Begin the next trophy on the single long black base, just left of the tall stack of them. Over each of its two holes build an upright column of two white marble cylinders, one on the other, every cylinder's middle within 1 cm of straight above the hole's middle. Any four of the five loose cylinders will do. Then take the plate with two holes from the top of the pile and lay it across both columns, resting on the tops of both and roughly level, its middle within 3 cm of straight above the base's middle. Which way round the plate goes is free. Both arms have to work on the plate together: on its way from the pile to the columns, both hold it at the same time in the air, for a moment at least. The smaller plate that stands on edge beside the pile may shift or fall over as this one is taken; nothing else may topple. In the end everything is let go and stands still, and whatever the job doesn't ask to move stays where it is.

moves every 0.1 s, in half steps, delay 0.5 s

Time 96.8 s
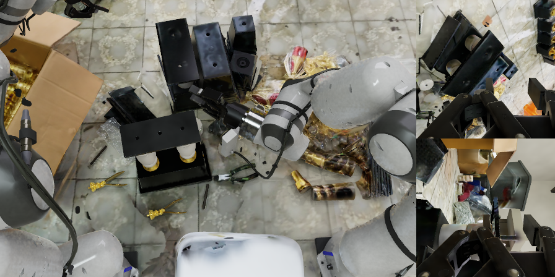C569 R481733376414499551500400498047e581628305 L432683416555578531539443572050e415620277

done
